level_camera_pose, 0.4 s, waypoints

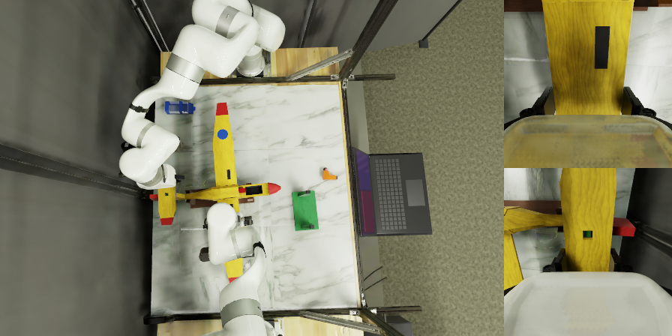R -283 1073 136, 1 100 -5, -99 1 -10, 56. L -75 1153 -6, 1 100 -9, 100 -1 9, 76. Camera 1284, 0 98 17, 100 0 0
R429768284501600495401501490056 L481788249501600491600499509076

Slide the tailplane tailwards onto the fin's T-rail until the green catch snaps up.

R429769284501600494400501491070 L481788249501600491600499509089
